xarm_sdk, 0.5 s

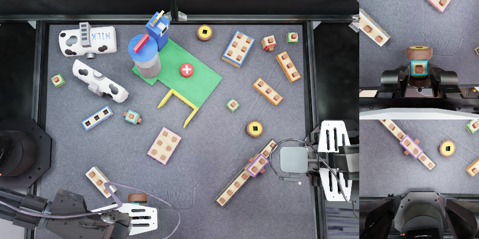R -12 -305 213, -1 4 -100, 100 0 -1, 53. L -141 101 119, -3 -10 -99, 6 -99 10, 31. Camera 2 -9 844, 12 0 -99, 0 -100 0
right.set_servo_cartesian([-11.7, -304.9, 212.9, -179.7, -2.3, 90.3])
right.set_gripper_position(831)
left.set_servo_cartesian([-141.3, 101.2, 119.2, 174.4, 1.9, 3.4])
left.set_gripper_position(488)

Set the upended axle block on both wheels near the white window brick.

right.set_servo_cartesian([-10.1, -304.4, 203.9, -180.2, -0.2, 89.8])
right.set_gripper_position(850)
left.set_servo_cartesian([-101.2, 121.6, 69.6, 179.9, -6.6, -1.2])
left.set_gripper_position(0)
